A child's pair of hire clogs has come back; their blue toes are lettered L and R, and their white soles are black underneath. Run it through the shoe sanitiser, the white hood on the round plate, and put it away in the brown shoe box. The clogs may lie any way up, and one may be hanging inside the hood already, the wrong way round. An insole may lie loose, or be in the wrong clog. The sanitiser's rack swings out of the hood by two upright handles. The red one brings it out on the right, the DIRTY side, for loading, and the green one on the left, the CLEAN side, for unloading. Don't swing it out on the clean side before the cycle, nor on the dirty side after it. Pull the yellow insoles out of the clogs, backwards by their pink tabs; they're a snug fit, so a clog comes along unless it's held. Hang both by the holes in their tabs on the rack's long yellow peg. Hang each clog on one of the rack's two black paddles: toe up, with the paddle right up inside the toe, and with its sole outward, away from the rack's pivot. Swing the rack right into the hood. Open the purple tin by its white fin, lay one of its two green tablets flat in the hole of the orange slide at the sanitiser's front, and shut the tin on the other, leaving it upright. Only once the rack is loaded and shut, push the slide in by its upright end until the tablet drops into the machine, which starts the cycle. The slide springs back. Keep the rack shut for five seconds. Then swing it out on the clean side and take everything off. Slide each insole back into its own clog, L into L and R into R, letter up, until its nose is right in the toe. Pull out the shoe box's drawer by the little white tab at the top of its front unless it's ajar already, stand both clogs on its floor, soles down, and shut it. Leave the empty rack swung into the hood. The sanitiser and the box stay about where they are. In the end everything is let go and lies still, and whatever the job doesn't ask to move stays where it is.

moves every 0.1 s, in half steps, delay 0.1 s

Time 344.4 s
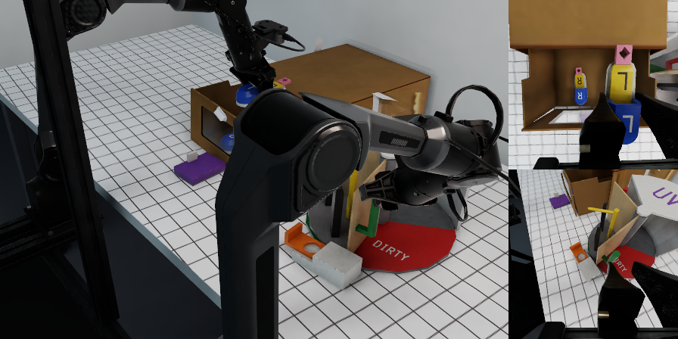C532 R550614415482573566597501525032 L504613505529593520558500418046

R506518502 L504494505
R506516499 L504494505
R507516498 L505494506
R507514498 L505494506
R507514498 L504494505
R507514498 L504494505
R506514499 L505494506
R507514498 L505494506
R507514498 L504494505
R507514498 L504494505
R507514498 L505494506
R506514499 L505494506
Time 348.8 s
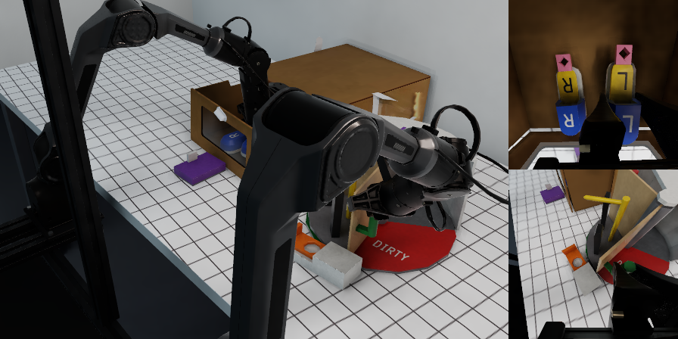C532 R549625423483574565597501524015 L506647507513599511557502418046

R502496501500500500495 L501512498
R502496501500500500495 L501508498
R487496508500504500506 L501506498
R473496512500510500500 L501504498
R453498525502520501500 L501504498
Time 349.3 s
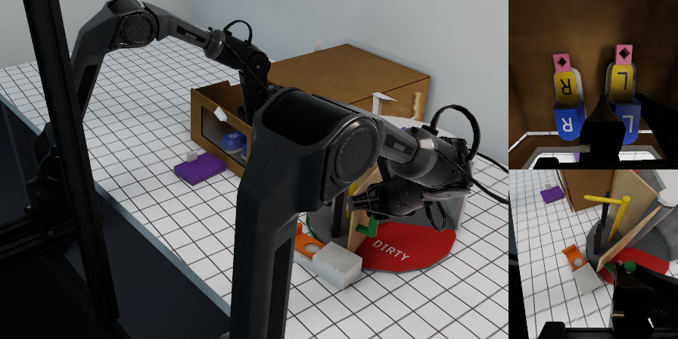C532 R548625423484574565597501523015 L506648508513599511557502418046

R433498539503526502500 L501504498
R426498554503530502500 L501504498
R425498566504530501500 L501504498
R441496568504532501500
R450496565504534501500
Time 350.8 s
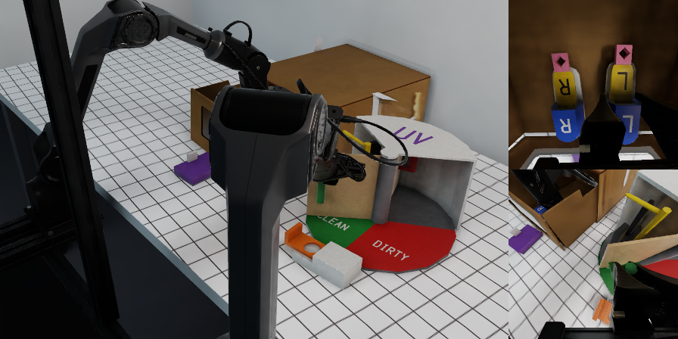C532 R530625448519573566596501472014 L506649507513599511558501418046

R497500538501514498500
R498500542502514497500
R502500550502520497500
R509500557502524497500
R519500567502532497500
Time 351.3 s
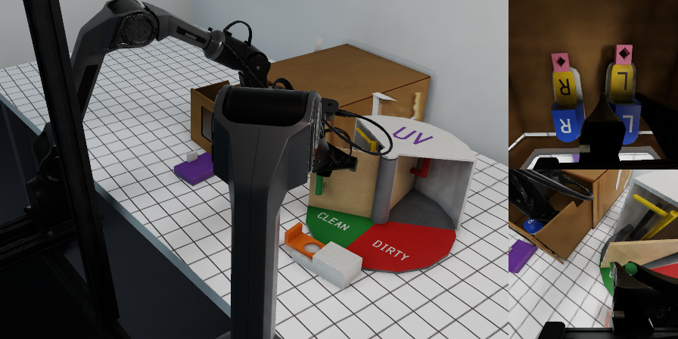C532 R531625456528572564591501459015 L506649507513599511558501418046

R527500573502540497500
R538500572504544495500
R543500566504546495500
R533502543501530496500
R533502533501528496500
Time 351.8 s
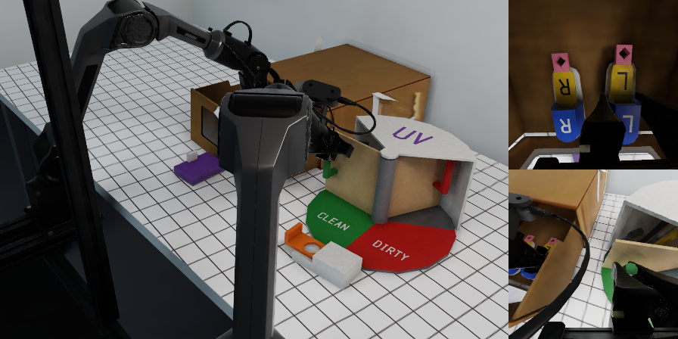C532 R537625470546571554576501435015 L506649507513599511558501418046

R534502531501526496500
R534502531501526496500
R523504523499516494500
R521504519498514496500
R521504516498512496500
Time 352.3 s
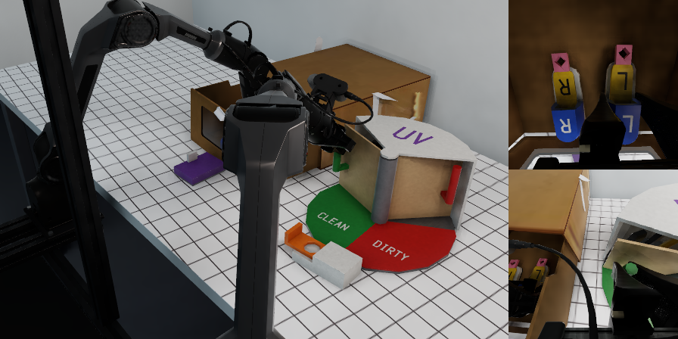C532 R542625475556570545562500422015 L506649507513599511558501418046

R522504514498512496500
R518504513498510496500
R518504513498508496500
R517506511498508496500
R519506512498508496500
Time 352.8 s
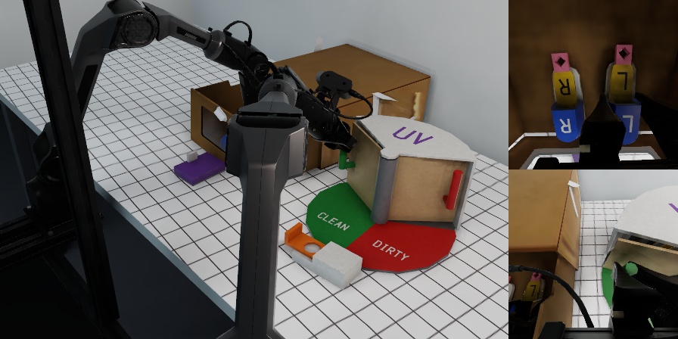C532 R546625477560570539554500416015 L506649507513599511558501418046

R516506509498504496500
R511506506
R506506505
R506506505
R506506505
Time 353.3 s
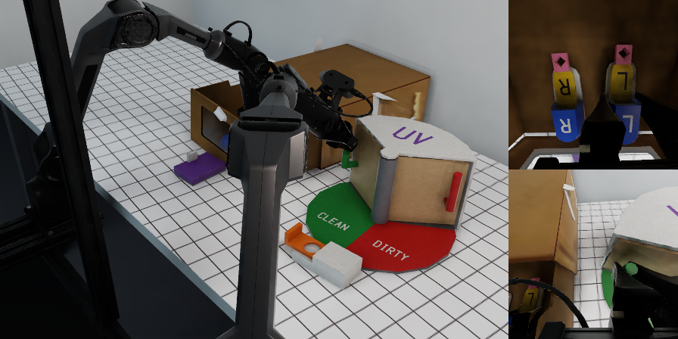C532 R547625478562569536550500414015 L506649507513599511558501418046

R506506505
R506506505
R506506505
R505506504
R505506504
R503506502
R503504502
R500506503
R500506503
R500504503
R500506503
R500506503
R500504503
R500506503
R500506503
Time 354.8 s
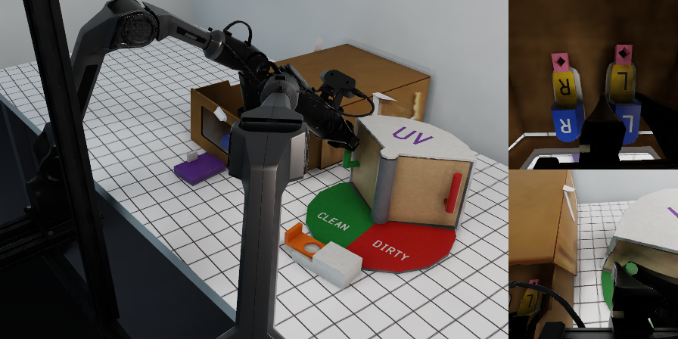C532 R548625478562569536550500414015 L506649507513599511558501418046

R499506502498498499515 L500500500499500502514
R499506502498498499515 L500500500499500502509
R500500500500500500508
R500486497
R500478497506504499500
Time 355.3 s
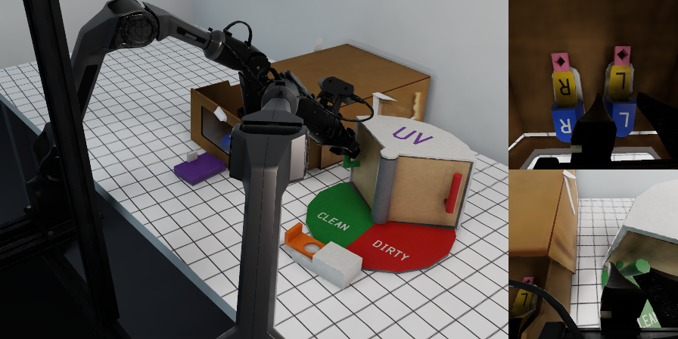C532 R548629479562570536553497415029 L506649507513599511558501418056

R500478497506504499500
R500478497506504499500
R500480497506504499500
R500470497506504499500 L499492502
R500460497506504499500 L500482500
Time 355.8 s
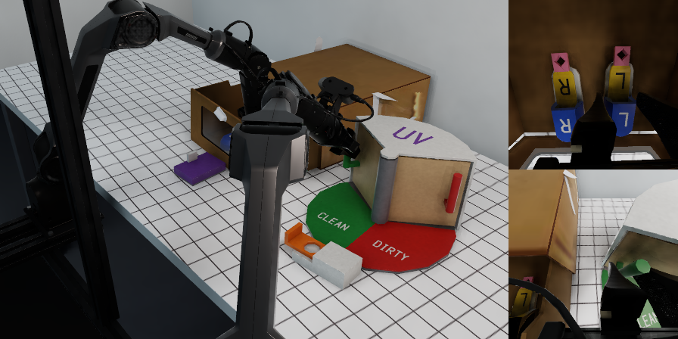C532 R548629479562570536553496415029 L506649507513599510558501419055

R500444497506504499500 L500458500502500497500
R501430496504506501500 L502434501505502494500
R497424490504506501500 L503408502507502488500
R492424484503506502500 L503392502509500484500
R489430464500504507500 L502392501512500484500
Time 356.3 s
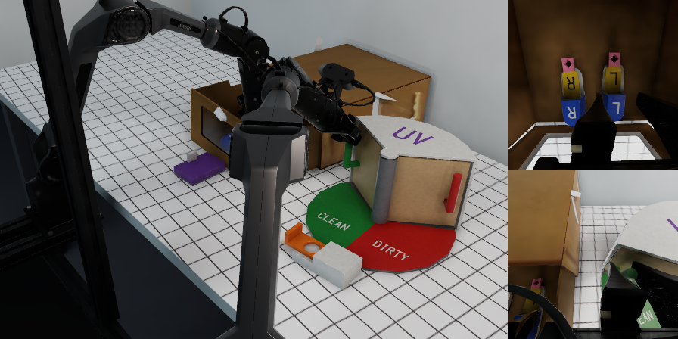C532 R548622479562569536554496416029 L506639508516598512558501418055

R486426446498502509500 L502398501513500482500
R487434448498504509500 L500422503511500486500
R495444434496502512500 L496436502510500487500
R502452418492500517500 L492442501510500490500
R507454405490498520500 L489442502511500488500
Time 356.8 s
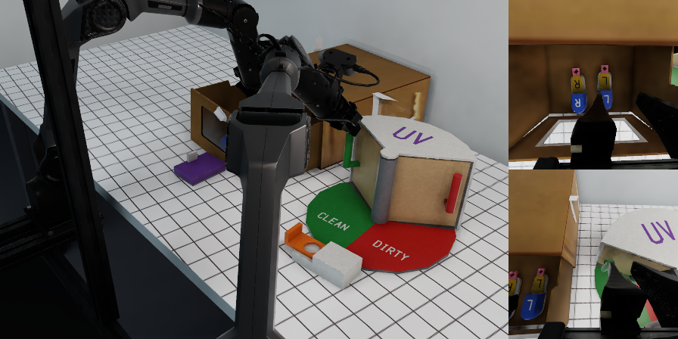C532 R545613471557574534556495417029 L507622508526595517558499418055

R506456426495500514500 L489456502509500492500
R503460427498498513511 L468468499508498489500
R497464418496494515511 L447474497507498488500
R496462409497492518506 L434474498508498483500
R498462433500494513500 L454476500507500485500
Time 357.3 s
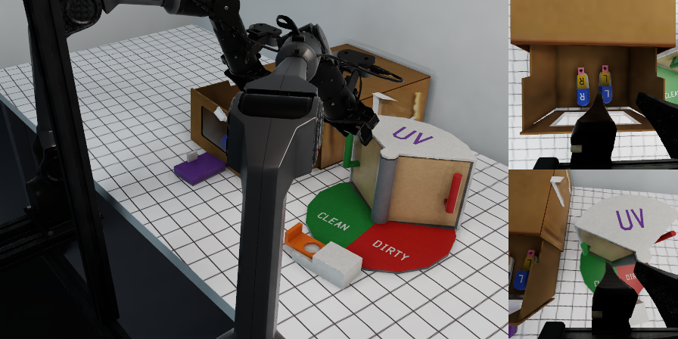C532 R546609455547583530561494421040 L501614507532592522558499419055

R498464433504494511508 L451480495509500482480
R495468424506490512507 L440482492510498477480
R497470412508488513500 L426484491512498474490
R498470433508492509500 L446484494511498478500
R497470435511494506508 L451494498513498480474
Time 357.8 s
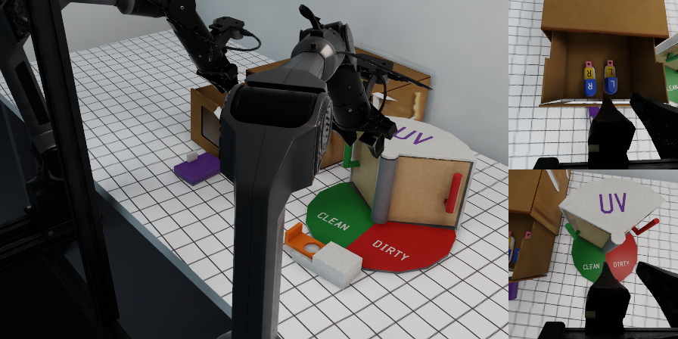C532 R546606440537587533568499427047 L487611506543586527559495420036

R496472426514492505508 L449504501516498479474
R498472413516490505500 L440512502520498477487
R498472436515494504500 L458508503516500482500
R500474437515496497505 L474524511513500490492
R500476427518496493505 L485542516510502497492
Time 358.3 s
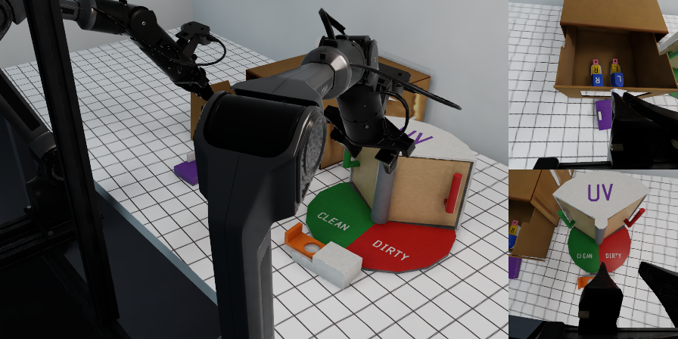C532 R547604426532586540573505432056 L476613505552578534560495420005

R503476414519496492500 L485558519509502502500
R501476436515496494500 L491546516506502502500
R499478439516498489500 L498536513503502502500
R498480430515500487500 L506528512502502504500
R499480416516500482500 L509530512501502506500
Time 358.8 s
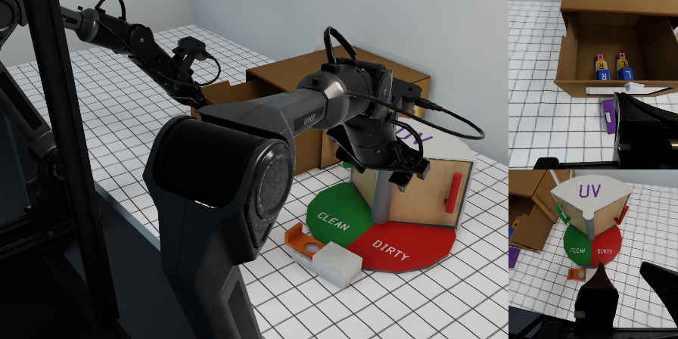C532 R548602411535581547577505436059 L474621508552578536558499419000

R498480436514502485500 L506524509
R495484444511502486500 L513512512
R494488442509502484500 L522504517
R494488455508502489500 L535498524
R494488478508502493500 L543494530
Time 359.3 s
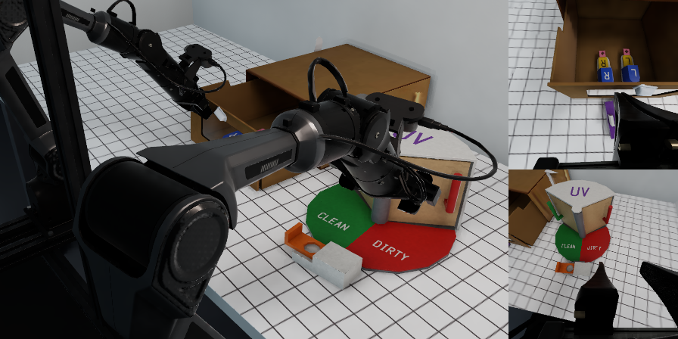C532 R548602398542575551578499437059 L476626510549580534558499418000

R495486494508504499500 L552494537
R495486496507504500500 L561494542
R495486496507504500500 L566494545
R495488496507504500500 L566496545
R495488496507504500500 L566496545
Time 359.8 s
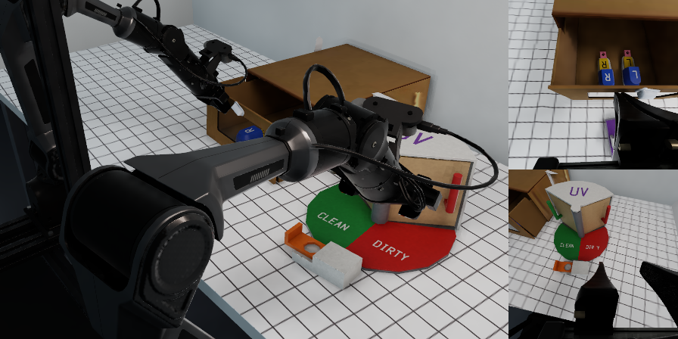C532 R548602396543574552578498437059 L486626518549580534558499419000

R495486496507504500500 L566496545
R495488496507504500500 L567496544
R495486496507504500500 L564498541
R496486495507504500500 L545498527
R496486495506504499500 L539498522
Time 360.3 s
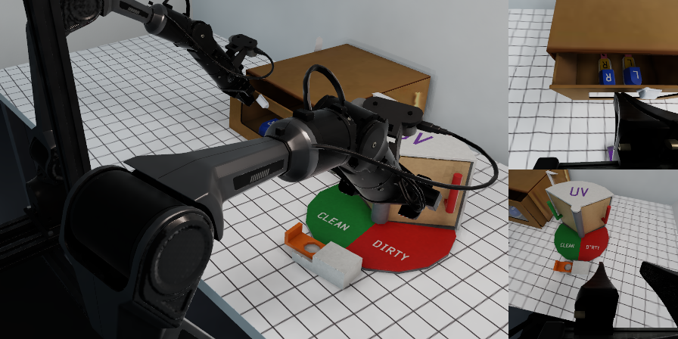C532 R548602396543574552578498437059 L499626527550579535559499419000

R495488496506504499500 L535498519
R495488496507504500500 L537498521
R495488496507504500500 L528500513
R494488498507504500500 L524500511
R495486496507504500500 L521498509
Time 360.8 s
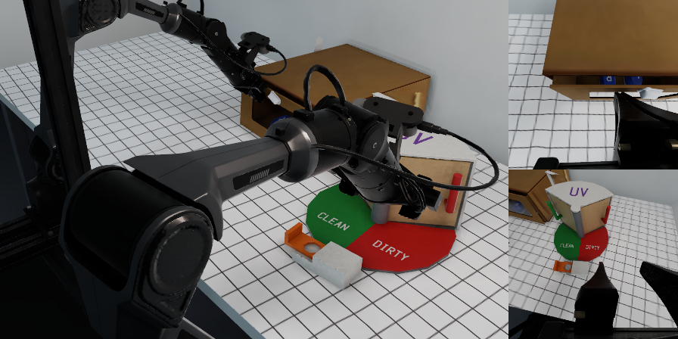C532 R548602396543574552578498437059 L505626532550580535559499419000

R495486496507504500500 L521498509
R495488496506504499500 L520498507
R495488496506504499500 L520498507
R495486496507504500500 L518498506
R494486498507504500500 L516498505
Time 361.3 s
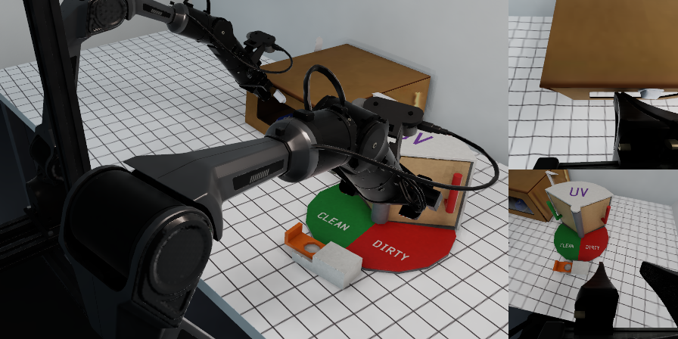C532 R548601396543573552578498437059 L508626534549580535559499419000

R494488498507504500500 L516498505
R495488496507504500500 L516498505
R494486498507504500500 L515498504
R495488496507504500500 L515498504
R495488496507504500500 L515498504
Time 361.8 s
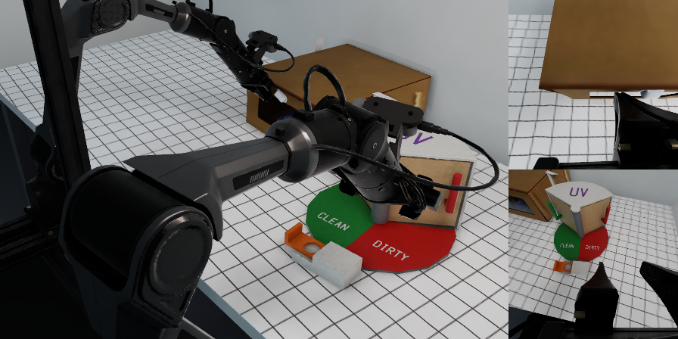C532 R548601396544573552578498437059 L508627534548581534558499419000

R494488495506504499500 L515498504
R495486496506504499500 L515498504
R495488496507504500500 L515498504
R494488498507504500500 L513498502
R494488498507504500500 L513498502
R494488498506504502500 L513498502
R492488497506504502500 L513498502
R492488497506504502500 L513498502
R494488498506504502500 L513498502
R494488498504504501500 L508488499
R495488496506504499500 L501480496
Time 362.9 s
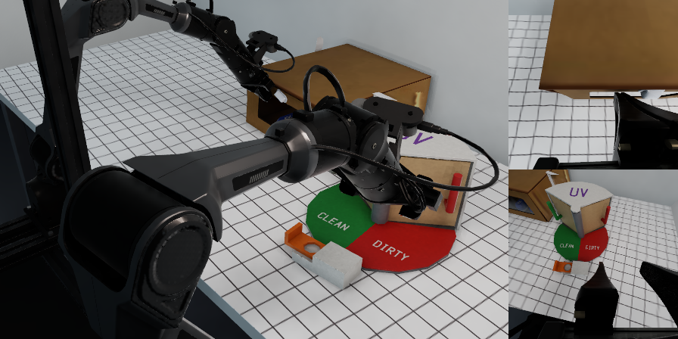C532 R548601396544573552578498437059 L508627534548581534558500419000

R492488497506504502500 L488462486
R495488496506504502500 L475444476
R492488497506504502500 L450426460504500495514
R492488497506504502500 L428422445502500497510
R494488498506504502500 L420436439501500498527
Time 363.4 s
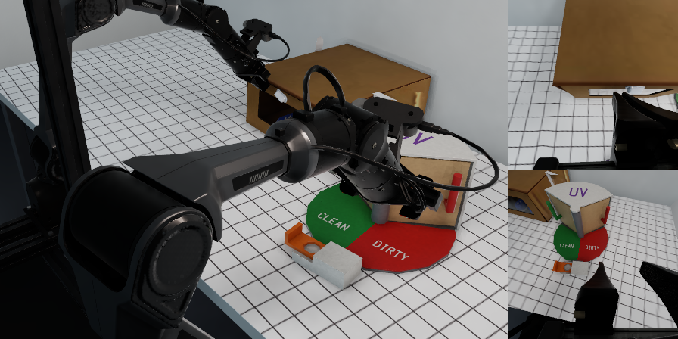C532 R548601396544573552578498437059 L505617531551578536558500419008

R492488497506504502500 L424448442501500498521
R492486497507504500500 L426458446500498500511
R494488498506504502500 L445476463
R492488497506504502500 L443480462500498500521
R492488497506502502500 L434480458500498500521
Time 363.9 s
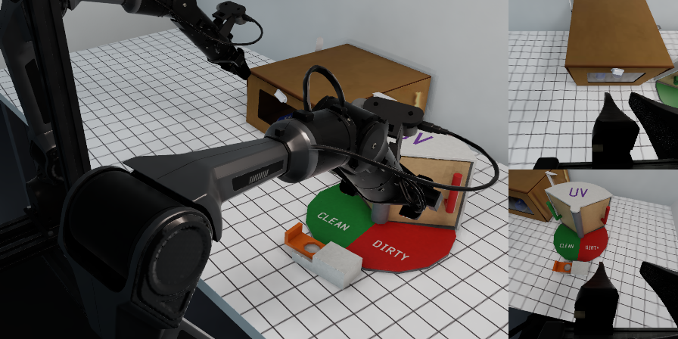C532 R548601396544573552578498437059 L493606521554575538558499419037

R494488498506504502500 L423476449500498500510
R494488498504504501500 L442482464
R494488498504504501500 L444490465500498500509
R492488497506504502500 L442496464500498500509
R495488496506504502500 L439498461
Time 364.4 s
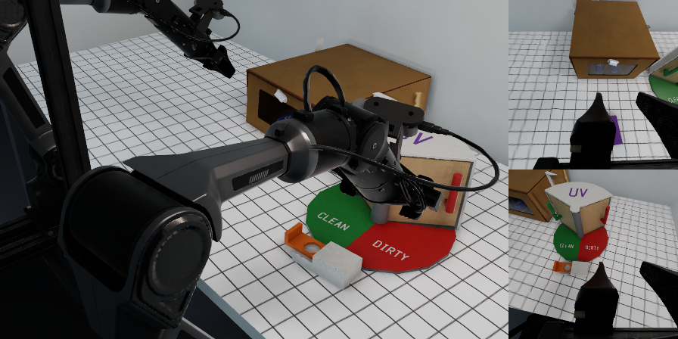C532 R548601396544573552578498437059 L483601514555573539558499419058

R494488498506504502500 L447496464502498501500
R492488497506502502500 L453498469
R492488497506502502500 L467502480
R492488497504504501500 L471506483
R492488497504504501500 L473508482
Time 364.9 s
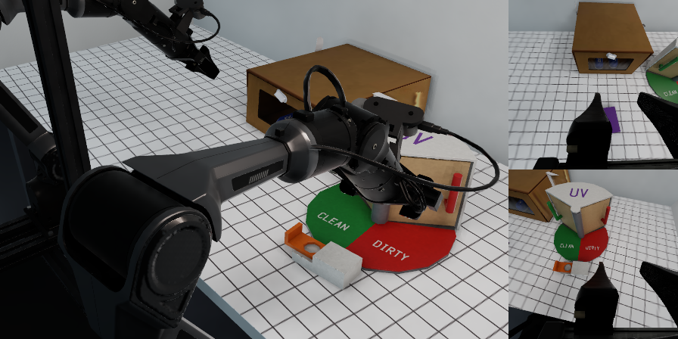C532 R548601396544573552578498437059 L476599508556572541559500419060

R494488498506504502500 L471508483
R494488498506504502500 L471508483499498502500
R492488497506504502500 L471508483
R491488498506504502500 L472508484
R491488498506502502500 L475506486
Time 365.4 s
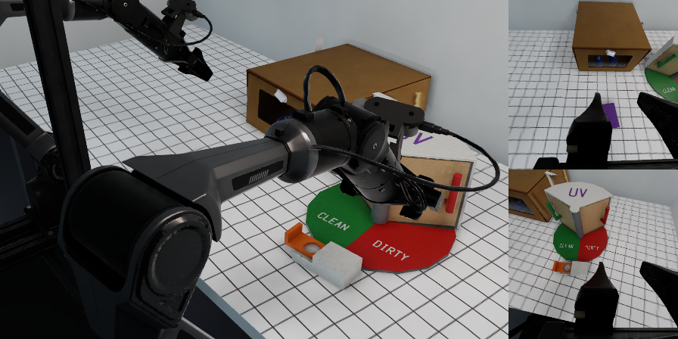C532 R548601396544573552578498437059 L473599506557571541559500419060

R491488498506502502500 L480506490
R492488497504504501500 L483508492
R492488497504504501500 L484510495
R492488497506504502500 L485510493
R494488498506504502500 L486508495
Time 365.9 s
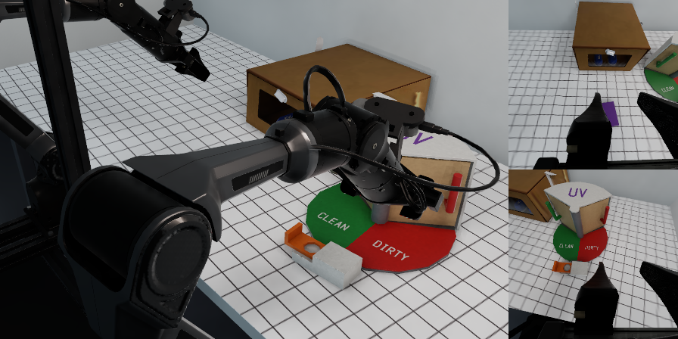C532 R548601396544573552578498437059 L472599505557571541559500419060

R491488498506502502500 L486508495
R491488498506502502500 L486508495
R491488498506502502500 L486508495
R491488498504502501500 L486508495
R492488497504504501500 L486508495
R492488497506504502500 L486508495
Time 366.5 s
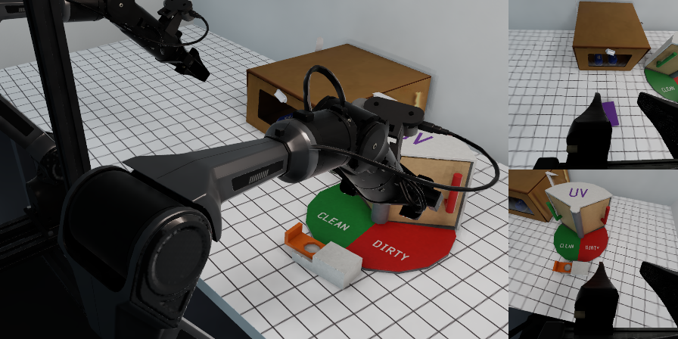C532 R548601396544573552578498437059 L472599505557571541559500419060

R494488498506504502500 L488506496
R494488498506504502500 L493504500
R491488498506504502500 L497502500
R491488498504502501500
R492488497506502502500
R494488498506504502500
R491488498504502501500
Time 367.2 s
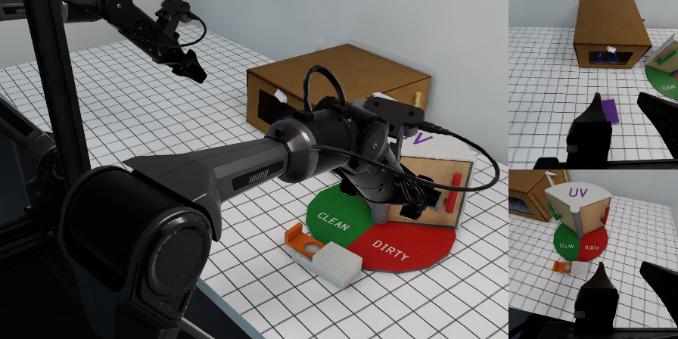C532 R548601396544573552578498437059 L470600504556572541560500420060

R492488497504504501500
R492488497506504502500
R494488498506504502500
R494488498506504502500
R492488497504504501500
R491488498506504502500
R492488497506504502500
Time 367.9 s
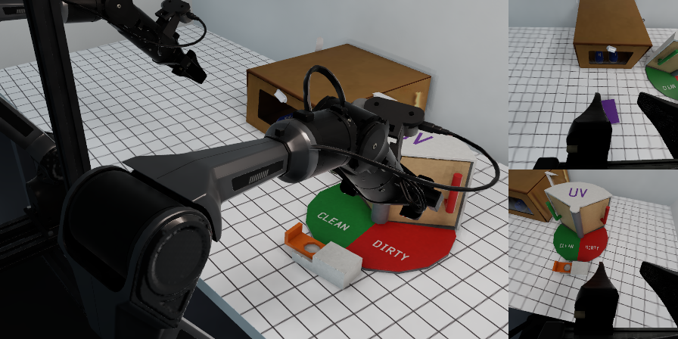C532 R548601396544573552578498437059 L470600504556572541560500420060

R492488497506502502500
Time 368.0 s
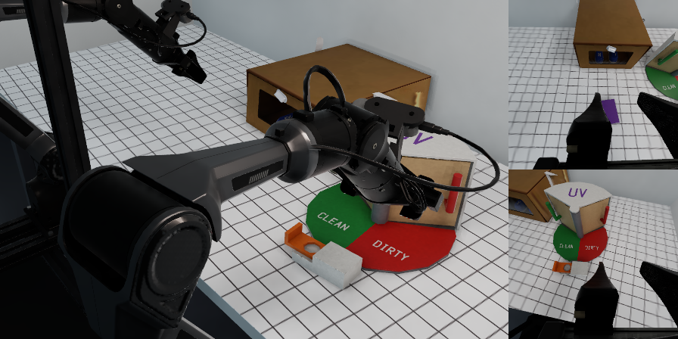C532 R548601396544573552577498437059 L470600504556572541560500420060

done
